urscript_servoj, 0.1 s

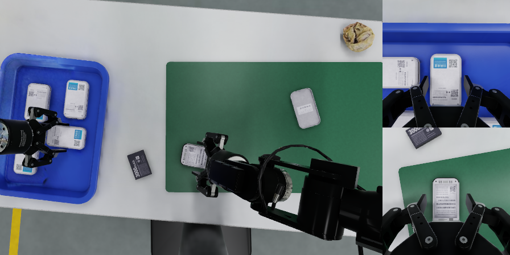R joints 53 -2 -15 72 -122 26 0, 237 17 54, 6 42 -90, 99 -14 0, 74. L joints -52 28 47 -31 -54 -35 34, 274 376 28, -2 -34 -94, -100 7 0, 67. Camera 307 31 695, 1 1 -100, 4 -100 -1
servoj([0.9268, -0.0377, -0.2531, 1.2493, -2.1306, 0.4532, -0.0014]) # right
rq_move(40) # right
servoj([-0.9087, 0.4844, 0.8119, -0.5415, -0.9370, -0.6077, 0.5878]) # left
rq_move(61) # left

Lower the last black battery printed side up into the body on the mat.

servoj([0.9148, -0.0366, -0.2435, 1.2433, -2.1451, 0.4570, 0.0071]) # right
rq_move(38) # right
servoj([-0.9552, 0.5059, 0.8625, -0.6112, -0.9471, -0.5977, 0.5570]) # left
rq_move(63) # left
